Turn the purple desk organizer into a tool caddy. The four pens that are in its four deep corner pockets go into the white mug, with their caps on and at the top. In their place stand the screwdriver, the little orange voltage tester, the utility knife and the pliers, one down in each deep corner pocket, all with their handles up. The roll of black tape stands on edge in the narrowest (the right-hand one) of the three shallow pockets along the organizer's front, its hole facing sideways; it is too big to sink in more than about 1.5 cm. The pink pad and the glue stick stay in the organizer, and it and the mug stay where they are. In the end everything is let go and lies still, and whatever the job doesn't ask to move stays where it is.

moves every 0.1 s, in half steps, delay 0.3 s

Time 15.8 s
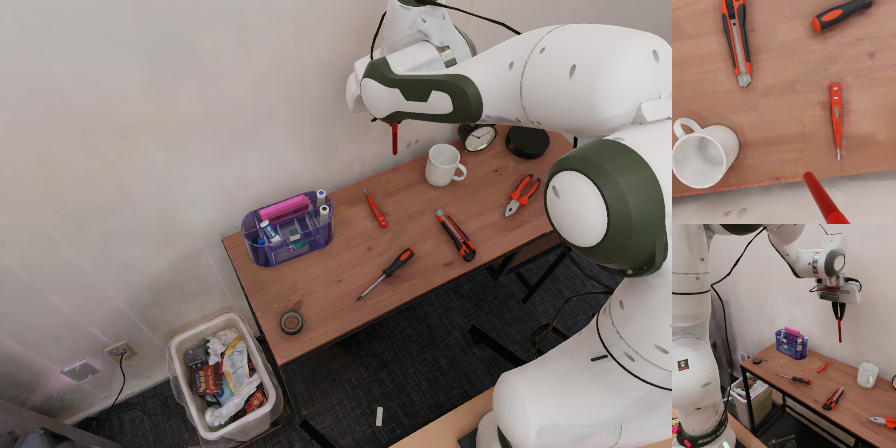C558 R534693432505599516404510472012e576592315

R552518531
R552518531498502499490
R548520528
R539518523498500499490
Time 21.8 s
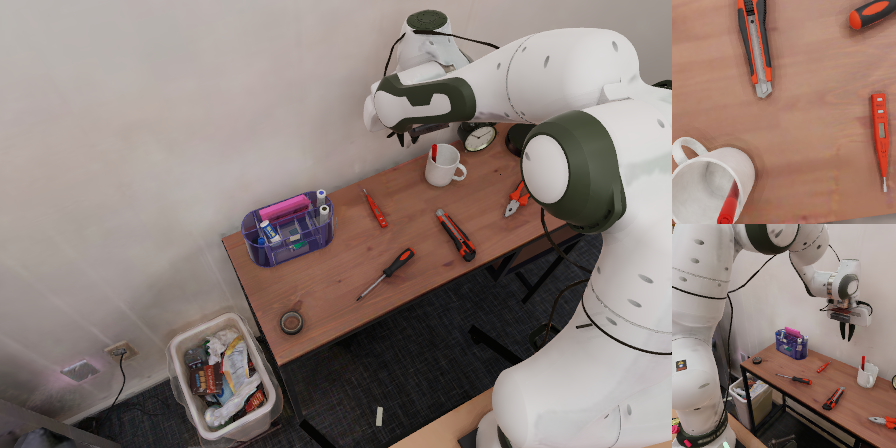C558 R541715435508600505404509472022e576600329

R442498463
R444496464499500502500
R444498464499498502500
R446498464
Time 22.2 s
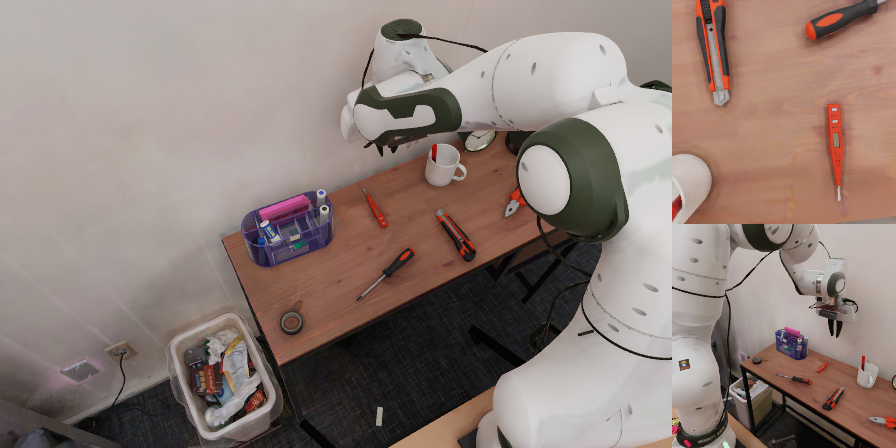C558 R527715427506600505405508470022e573598326

R446498462499500502500
R444498464499498502500
R444498464
R444498464498500501500
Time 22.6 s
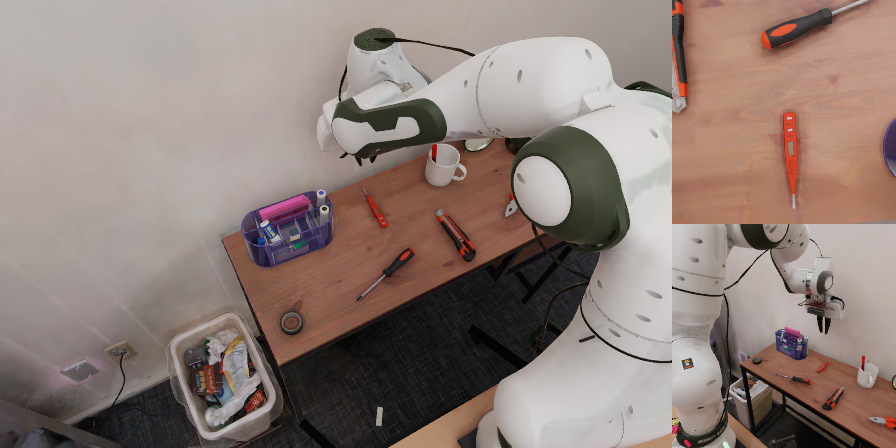C558 R515714420505600504405506469022e570597325

R446498464
R444498468499498502500
R443500468
R443500466499498502500
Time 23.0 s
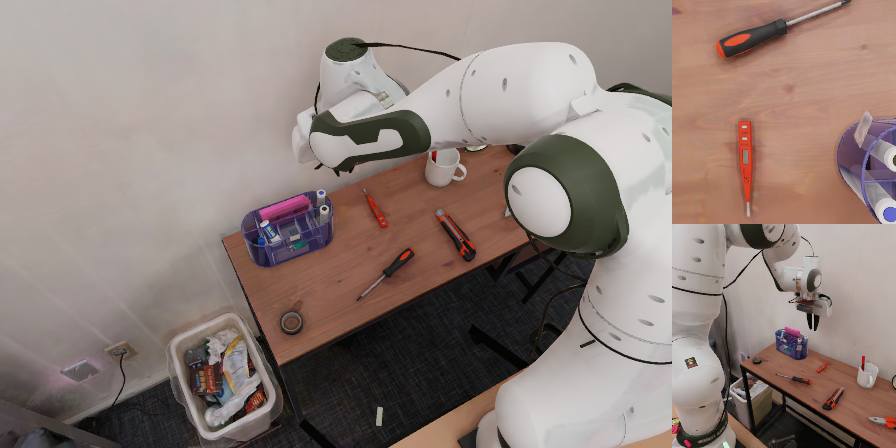C558 R504714413504600503405505468022e568597323

R443500468
R444498468498500501500
R443500468
R443498468499498502504
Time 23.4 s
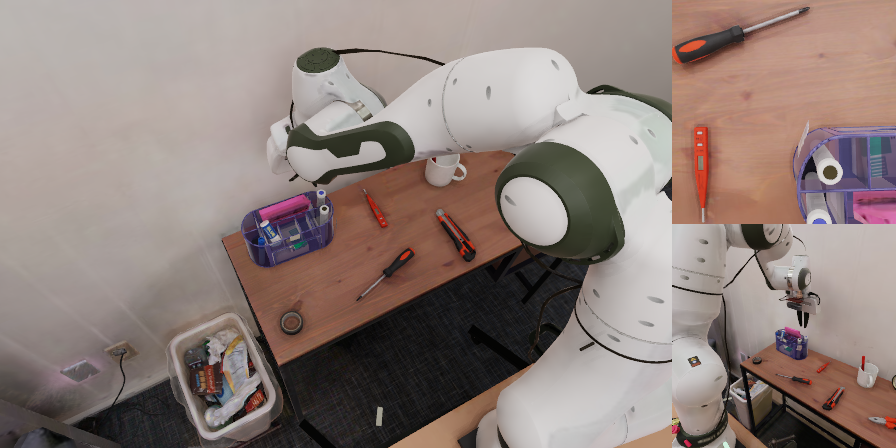C558 R491714405503600503406503466022e565598323

R443500468
R443498468499498502500
R443500468
R448500469
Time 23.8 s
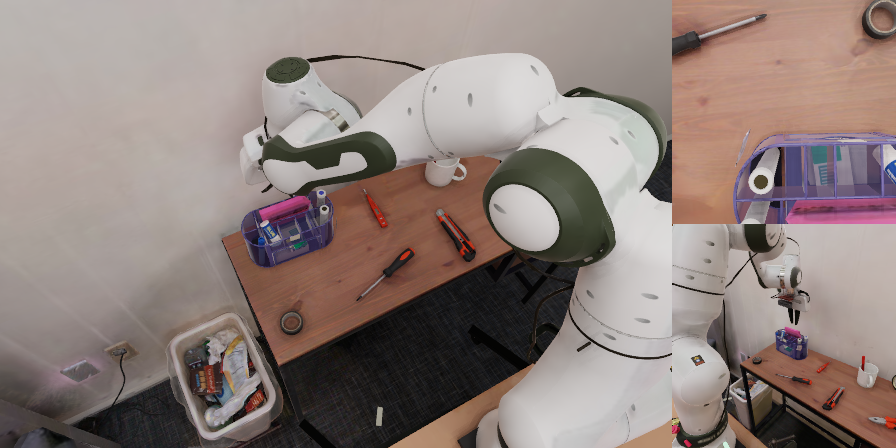C558 R477714397501600502406502465025e561599323

R457500476498500499500
R466498480
R483498493
R486500492499498502500
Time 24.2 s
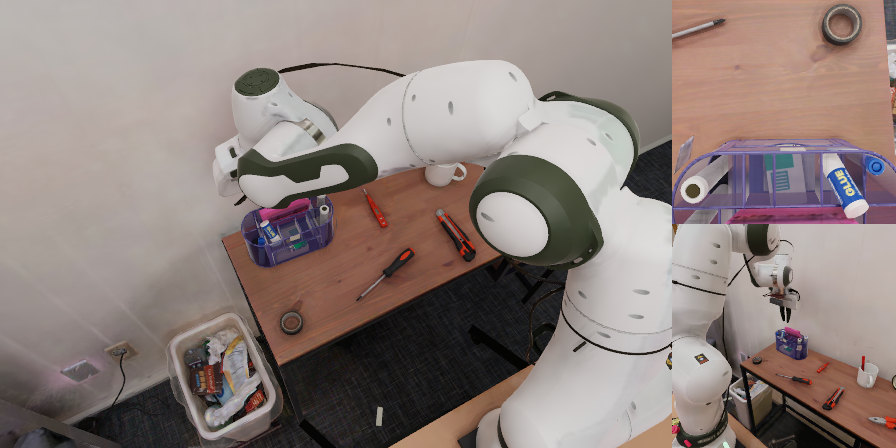C558 R467714391501600501407501464025e557601324

R484500489
R480500488
R484500491
R487500494
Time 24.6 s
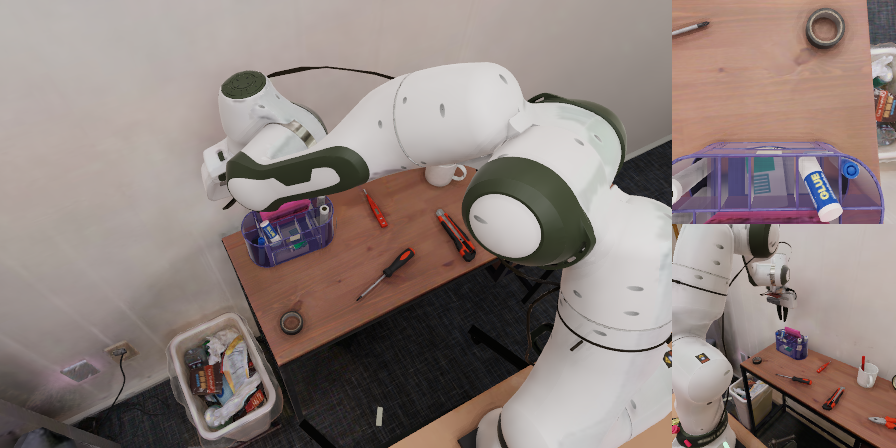C558 R463713389500600500407500463025e555602324

R488500492
R488498492
R488498492
R493500496
